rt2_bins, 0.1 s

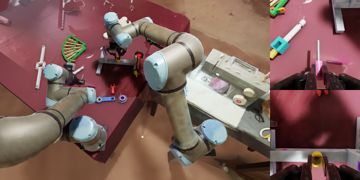R 530 196 83, -1 0 -100, 8 100 0, 23. L 323 424 77, 37 -4 -93, -12 -99 0, 15. Camera -198 44 975, 47 3 -88, 3 -100 -1

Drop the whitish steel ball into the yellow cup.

0 128 128 131 128 128 128 166 128 128 128 128 128 128 254
